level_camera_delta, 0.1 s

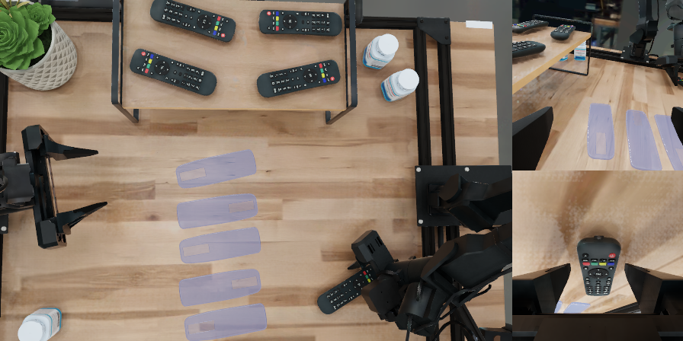R 289 834 -162, -42 88 -24, 51 0 -86, 68. L -198 672 37, 97 15 21, 22 -10 -97, 80. Camera 851, 9 99 8, 100 -9 0

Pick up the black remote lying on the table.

R500502500500499500495 L511496492482502498500
